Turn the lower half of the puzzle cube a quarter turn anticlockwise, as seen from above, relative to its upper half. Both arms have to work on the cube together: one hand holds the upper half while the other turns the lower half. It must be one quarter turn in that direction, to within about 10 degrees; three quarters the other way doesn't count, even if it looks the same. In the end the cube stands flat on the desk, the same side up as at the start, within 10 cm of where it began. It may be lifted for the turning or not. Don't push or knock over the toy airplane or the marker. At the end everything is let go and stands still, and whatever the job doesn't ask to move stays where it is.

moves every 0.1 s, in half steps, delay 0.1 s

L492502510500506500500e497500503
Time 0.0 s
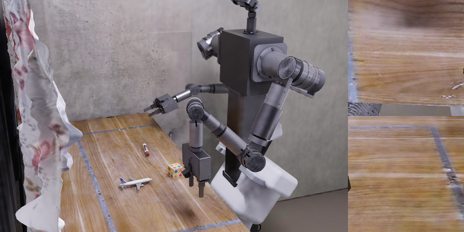C520 R464695796412533467466500594080e603674858 L522698590502600498463502593081e577674605

R501504503 L472506541503524499500e488498510
R501504503 L449510582504546499500e474494520
R501504503 L432512618504566501500e463490531
R502504501 L427512648504580501500e456486539
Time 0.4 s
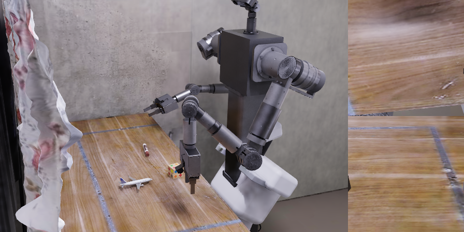C520 R464695796412533467466500594080e603674858 L513700605500600499495501600081e573673609

R502504501 L434512670504586501500e450482544
L447510681502588501500e449480547
L463510678500588500500e450478550
L478508662500582500500e454478549
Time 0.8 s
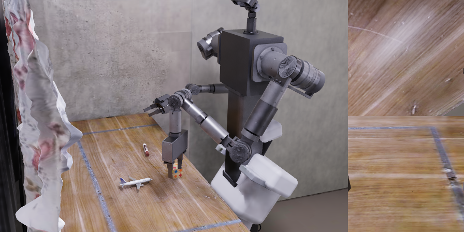C520 R464695796412533467466500594080e603674858 L501702645499600500564500577081e563669618

L493508638500568500500e463480544
L501506604498550499500e473484533
L504504561498528499500e482488521
L500502523500510500500e493496508
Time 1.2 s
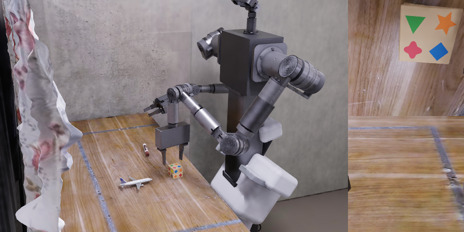C520 R464695796412533467466500594080e603674858 L501703663499600499585501553081e558667624

L501502504
hold
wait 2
L504512501
L509522503501500498500
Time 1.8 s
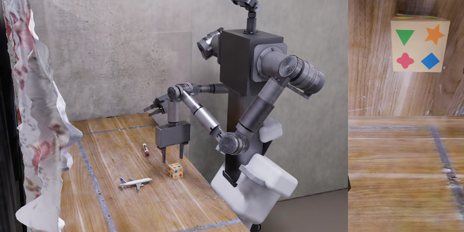C520 R464695796412533467466500594080e603674858 L501704664498600500585501552081e558667625

L515528505
L515528505
L511522504501500496500
L506522502501500496492
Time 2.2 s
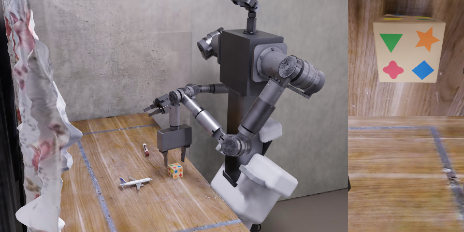C520 R464695796412533467466500594080e603674858 L503708665500600500586500552081e560669624

L502524501500500500492
L503526499
L503524499
L503520499
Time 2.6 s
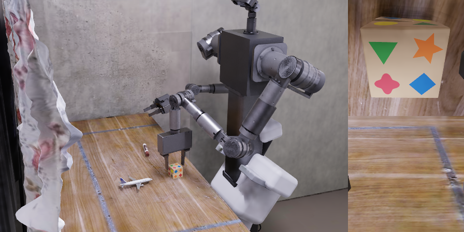C520 R464695796412533467466500594080e603674858 L503713666500600501586500552075e562670624

L503516499
L503510499501500498460
L503504499501500498460
L500502500500500500460
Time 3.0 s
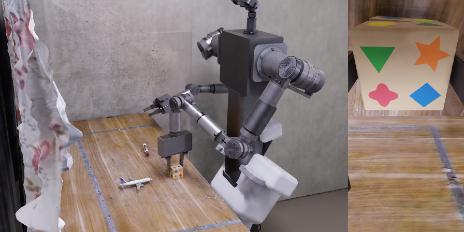C520 R464695796412533467466500594080e603674858 L504715665500600501586500551050e563671624

L500502500500498500460
L500500500500498500460
L500500500500500500460
L500490500
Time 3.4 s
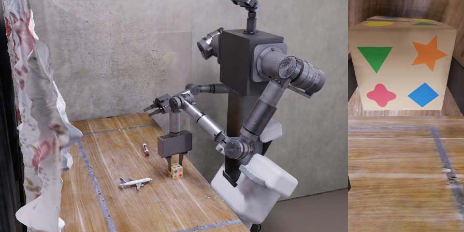C520 R464695796412533467466500594080e603674858 L504715665500600501586500551050e562671624

L500476500
L500472500
L497470501
L497470501
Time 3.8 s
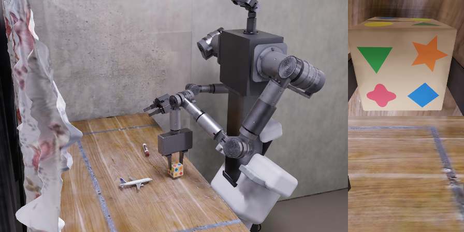C520 R464695796412533467466500594080e603674858 L504711665501600500586499552050e561670624

L497480501
L497492501
hold
hold
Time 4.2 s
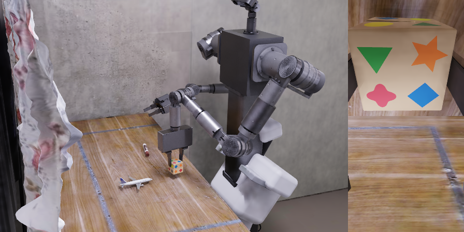C520 R464695796412533467466500594080e603674858 L504709665500600500586500552050e560668624

hold
L495498496501496498490e496496499
L486490484505484493490e488488491
L473476473512468491490e480476484
L460460464519452488490e472466477
L450442461525442484490e467454473
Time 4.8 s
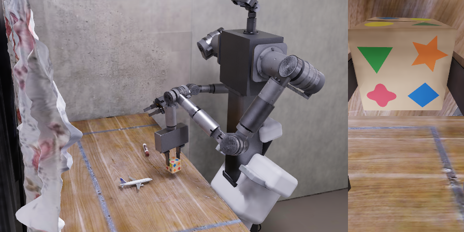C520 R464695796412533467466500594080e603674858 L499704661506599510572488569050e556664622

L443422464533438480490e462446469
L438400471542434479490e462440469
L438380478546434478490e464436470
L438362484552440479490e465434473
